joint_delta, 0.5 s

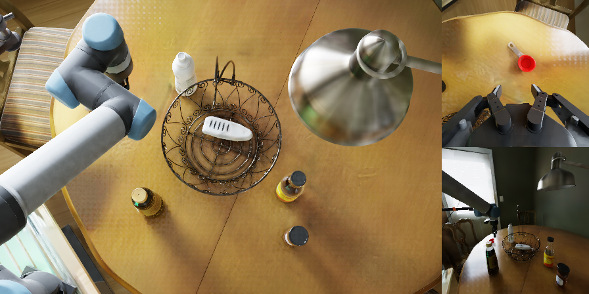R joints -191 -70 106 -125 -89 -133, 577 27 109, -1 3 -100, 86 52 1, 69. Camera 255 -371 1282, 22 9 -97, 39 -92 0

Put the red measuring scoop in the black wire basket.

R551548481502531491501
